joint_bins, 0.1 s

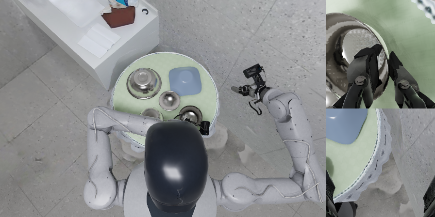R joints -13 -2 40 -109 6 -5 56, 483 -355 233, 70 36 -62, 45 -89 0, 120. L joints -2 -78 4 -113 30 7 -67, 313 -121 42, 31 -40 -86, -93 7 -36, 8. Camera 43 14 1142, 32 1 -95, 0 -100 -1

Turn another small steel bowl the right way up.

128 128 128 128 128 128 128 254 128 128 128 128 128 128 128 45
